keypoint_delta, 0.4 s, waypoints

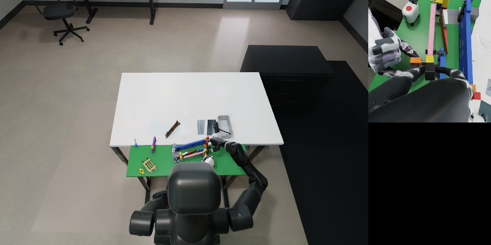R 166 1131 546, -53 83 -17, -35 -4 94, 13, tips 3 95 165, 2 130 184, -10 96 122, -27 101 119, -48 106 117. L 158 1175 518, -16 29 94, 90 -36 27, 13, tips -4 107 162, -3 142 170, 7 110 114, 24 113 115, 42 111 114. Camera 1249, 1 83 56, 100 -1 0

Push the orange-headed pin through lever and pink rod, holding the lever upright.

R500500500495499513505500488t500500500 L498499505489505497512496504t500500500i500500500
